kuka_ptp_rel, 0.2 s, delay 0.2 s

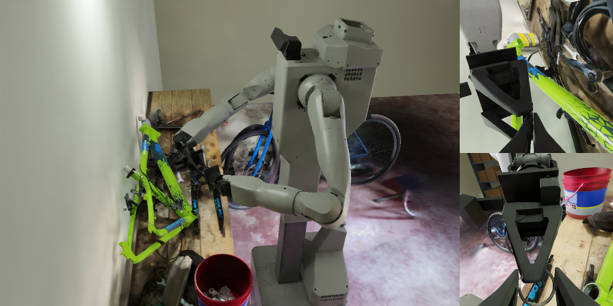R joints -42 -28 62 81 -41 -4 72, 490 99 231, -44 88 -18, 90 43 -13, 32. L joints 8 61 -38 -114 -41 -25 6, 477 114 226, 38 -88 -29, -16 25 -96, 3. Camera 534 1576 1332, -9 -82 -56, -99 11 0

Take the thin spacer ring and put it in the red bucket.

R: PTP_REL {A1 -0.09, A2 -0.71, A3 -0.19, A4 -1.22, A5 -0.15, A6 1.26, A7 1.57}
R: GRIP(45.5)
L: PTP_REL {A1 -1.40, A2 3.09, A3 0.99, A4 -0.98, A5 1.07, A6 -0.07, A7 -1.75}
L: GRIP(0.0)
